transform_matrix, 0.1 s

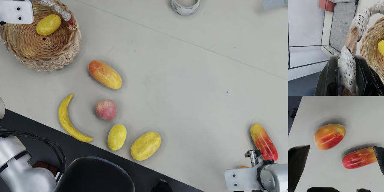R 215 -302 101, 6 5 -100, 88 48 7, 81. L 390 346 265, 79 -18 -58, -61 -17 -78, 16. Camera 113 -51 921, 22 9 -97, 37 -93 0
right matrix: -0.477 0.877 0.059 0.215 0.879 0.475 0.046 -0.302 0.012 0.074 -0.997 0.101; gripper: 0.081
left matrix: -0.042 -0.609 0.792 0.390 -0.969 -0.168 -0.180 0.346 0.243 -0.775 -0.583 0.265; gripper: 0.016

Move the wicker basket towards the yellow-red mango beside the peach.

right gripper: 0.082
left matrix: -0.079 -0.578 0.812 0.392 -0.956 -0.187 -0.226 0.341 0.283 -0.794 -0.538 0.248; gripper: 0.000
